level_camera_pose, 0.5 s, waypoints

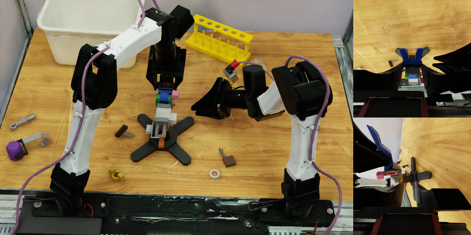R 66 1113 974, -90 29 32, 37 90 22, 29. L -31 1051 1014, 2 97 24, 99 0 -10, 54. Camera 1199, 0 77 64, 100 0 0
R516778493410529532537590522029 L492763504502597524599500490054

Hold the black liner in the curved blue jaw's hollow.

L493764504502597523599500490013
